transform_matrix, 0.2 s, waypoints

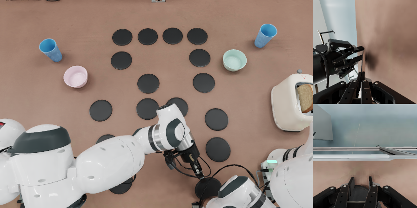R -149 -171 12, 5 1 -100, -2 100 1, 36. L -55 -158 70, -71 -42 -56, 60 5 -80, 4. Camera -90 17 1032, 36 1 -93, -1 -100 -2
right matrix: -0.998 -0.021 0.052 -0.149 -0.021 1.000 0.011 -0.171 -0.053 0.010 -0.999 0.012; gripper: 0.036
left matrix: -0.365 0.597 -0.714 -0.055 0.905 0.046 -0.424 -0.158 -0.220 -0.801 -0.557 0.070; gripper: 0.004

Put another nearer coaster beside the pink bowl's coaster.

right matrix: -0.999 -0.010 0.052 -0.150 -0.009 1.000 0.006 -0.171 -0.052 0.005 -0.999 0.020
left matrix: -0.357 0.597 -0.719 -0.057 0.908 0.039 -0.418 -0.158 -0.221 -0.802 -0.555 0.078; gripper: 0.000
